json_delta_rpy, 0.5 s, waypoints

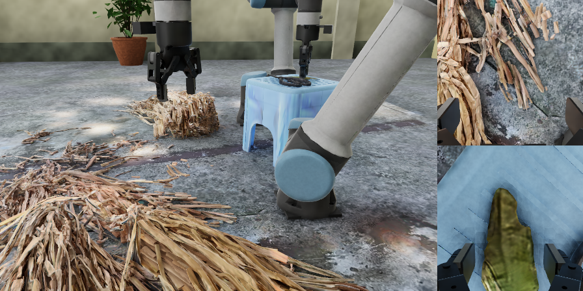R -103 -12 287, 0 -1 -100, 42 91 -1, 57. L 323 381 299, -1 0 -100, -66 -75 1, 85. Camera 297 1131 455, -8 -93 -35, -100 9 0

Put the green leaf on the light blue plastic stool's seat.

{"right": {"position": {"x": 0.2, "y": 0.7, "z": 85.4}, "rotation": {"roll": 0.4, "pitch": 0.0, "yaw": 0.0}, "grip": 1.00}}
